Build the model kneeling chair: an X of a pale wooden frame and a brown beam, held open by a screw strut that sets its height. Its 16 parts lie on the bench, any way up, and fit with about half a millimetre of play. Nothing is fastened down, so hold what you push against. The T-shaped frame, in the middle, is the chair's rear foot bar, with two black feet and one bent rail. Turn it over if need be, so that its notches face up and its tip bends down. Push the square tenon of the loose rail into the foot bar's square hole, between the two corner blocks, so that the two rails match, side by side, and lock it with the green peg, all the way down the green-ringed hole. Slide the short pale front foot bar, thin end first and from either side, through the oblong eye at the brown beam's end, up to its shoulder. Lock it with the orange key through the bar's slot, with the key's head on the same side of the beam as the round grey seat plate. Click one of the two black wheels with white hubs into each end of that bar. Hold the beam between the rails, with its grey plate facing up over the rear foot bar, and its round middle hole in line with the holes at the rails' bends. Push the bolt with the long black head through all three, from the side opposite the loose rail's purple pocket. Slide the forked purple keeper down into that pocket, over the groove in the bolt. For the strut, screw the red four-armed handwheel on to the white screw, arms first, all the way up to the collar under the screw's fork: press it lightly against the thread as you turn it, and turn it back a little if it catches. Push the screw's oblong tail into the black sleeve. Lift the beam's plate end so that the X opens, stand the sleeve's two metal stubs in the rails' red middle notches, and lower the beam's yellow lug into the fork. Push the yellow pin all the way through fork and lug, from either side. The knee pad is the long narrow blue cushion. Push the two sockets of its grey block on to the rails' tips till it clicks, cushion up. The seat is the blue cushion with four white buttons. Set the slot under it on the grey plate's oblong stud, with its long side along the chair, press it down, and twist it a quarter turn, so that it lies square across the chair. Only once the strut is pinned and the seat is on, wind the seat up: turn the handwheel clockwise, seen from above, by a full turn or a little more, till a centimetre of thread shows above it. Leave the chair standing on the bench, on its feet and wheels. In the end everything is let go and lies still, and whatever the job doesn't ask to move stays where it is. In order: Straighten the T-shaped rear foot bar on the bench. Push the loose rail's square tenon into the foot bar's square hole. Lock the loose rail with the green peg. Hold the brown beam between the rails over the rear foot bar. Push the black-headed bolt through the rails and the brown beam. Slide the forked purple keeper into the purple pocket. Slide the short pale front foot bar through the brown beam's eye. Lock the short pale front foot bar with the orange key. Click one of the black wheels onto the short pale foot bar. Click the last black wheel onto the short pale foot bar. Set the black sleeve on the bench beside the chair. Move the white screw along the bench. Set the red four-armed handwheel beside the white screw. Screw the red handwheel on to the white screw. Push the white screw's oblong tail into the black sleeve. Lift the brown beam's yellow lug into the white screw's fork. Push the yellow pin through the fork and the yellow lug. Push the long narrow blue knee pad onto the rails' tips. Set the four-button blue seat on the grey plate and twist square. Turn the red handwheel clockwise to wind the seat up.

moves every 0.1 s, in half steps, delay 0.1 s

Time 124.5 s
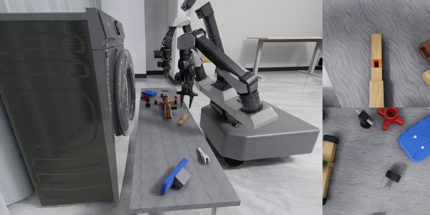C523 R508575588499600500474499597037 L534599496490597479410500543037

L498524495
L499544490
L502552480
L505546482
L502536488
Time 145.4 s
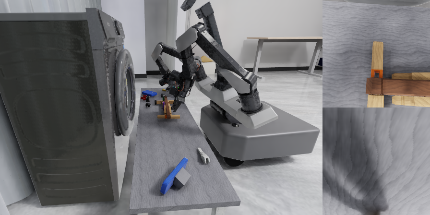C523 R528612590526571435592501538008 L518599488457590505493491599034

R475440447503454520493 L554516494496506511500
R472448415499438530493 L518508496
R473452402497434533493
R480446392493436537493
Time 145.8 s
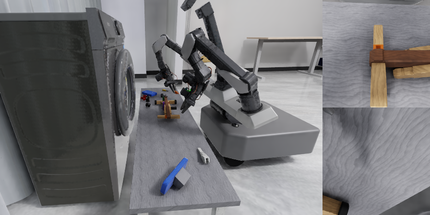C523 R525601579537576446575510565008 L527601487449586504496493600032

R486440391490438538493
R491438389485442542493
R494438389480444544493
R488450395476444546493
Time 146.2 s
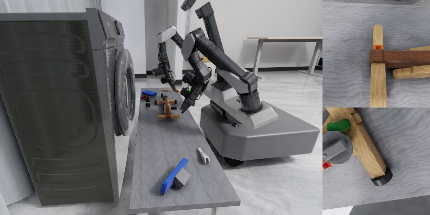C523 R524589556537583457532532589008 L527601487449586504496493600032

R478464398473444547493
R466486405474446545493
R463502410474446543493
R460516416476448542493
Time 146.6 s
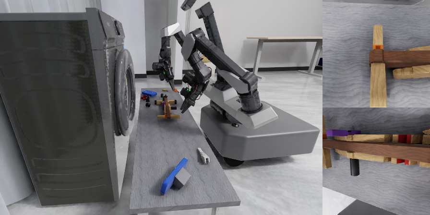C523 R518585537527585454482551584008 L527601487449586504496493600032

R459524417478450543493
R461526414478450543493
R467526412478450543493
R472524408479450545493
